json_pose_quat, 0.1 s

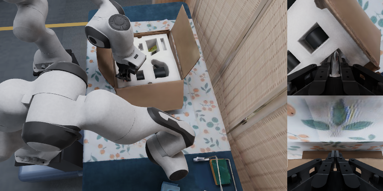R 548 -180 51, -6 83 -55, -100 -7 1, 1. L 403 7 179, 0 1 -100, -58 -82 -1, 13. Camera 440 -503 971, 4 45 -89, 100 -8 0
{"right": {"position": [0.548, -0.180, 0.051], "rotation": [0.320, -0.643, 0.603, 0.347], "gripper": 0.001}, "left": {"position": [0.403, 0.007, 0.179], "rotation": [0.003, -0.953, 0.304, 0.000], "gripper": 0.013}}

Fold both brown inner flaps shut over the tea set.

{"right": {"gripper": 0.000}, "left": {"position": [0.400, 0.011, 0.230], "rotation": [0.000, -0.952, 0.305, 0.000]}}
